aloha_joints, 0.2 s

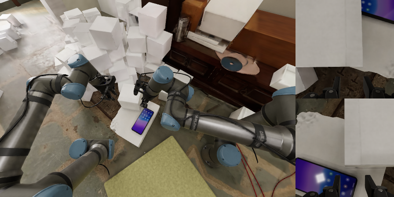R joints -18 -91 -100 -59 94 -9, 286 66 296, 5 37 -93, 99 -14 0, 41. L joints -88 -67 -112 -93 76 100, 320 260 299, -4 -26 -97, -99 15 0, 38. Camera -21 2 923, 47 4 -88, 4 -100 -3
[-1.542, -1.166, -1.957, -1.618, 1.333, 1.744, 0.43, -0.310, -1.589, -1.751, -1.021, 1.648, -0.165, 0.46]

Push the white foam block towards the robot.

[-1.531, -1.165, -1.924, -1.655, 1.334, 1.756, 0.90, -0.314, -1.572, -1.731, -1.058, 1.650, -0.169, 0.93]
